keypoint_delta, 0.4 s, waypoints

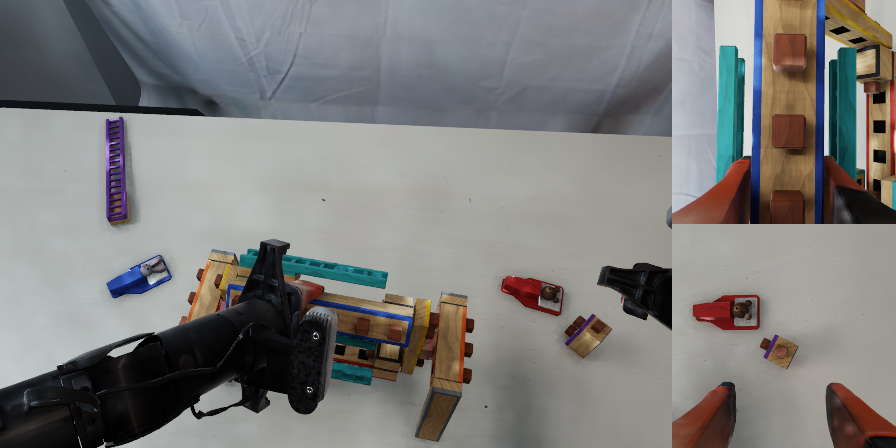R 357 537 253, 14 90 42, 93 2 -36, 44. L -29 507 231, 52 64 57, -13 71 -69, 31. Camera 758, 0 83 55, 100 0 0

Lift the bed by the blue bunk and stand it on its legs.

R500500500496500501504500498 L499518500503479520495523478
